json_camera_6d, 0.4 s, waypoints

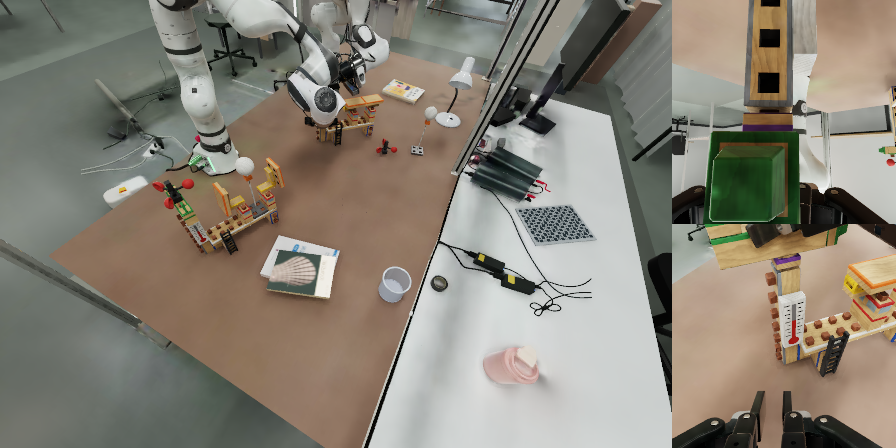R -65 -419 1135, -9 -16 98, 100 -2 9, 19. L -89 -597 1169, -88 48 1, 40 74 -54, 32. Camera 860, 6 -60 -80
{"right": {"position": [-0.065, -0.419, 1.135], "rotation": [-0.006, -0.987, -0.159, 0.996, -0.020, 0.088], "gripper": 0.019}, "left": {"position": [-0.089, -0.597, 1.169], "rotation": [0.269, 0.471, 0.840, 0.395, 0.742, -0.542], "gripper": 0.032}}

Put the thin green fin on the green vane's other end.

{"right": {"position": [-0.065, -0.419, 1.135], "rotation": [-0.004, -0.987, -0.161, 0.996, -0.019, 0.090], "gripper": 0.018}, "left": {"position": [-0.089, -0.588, 1.183], "rotation": [0.258, 0.458, 0.851, 0.377, 0.763, -0.525], "gripper": 0.000}}
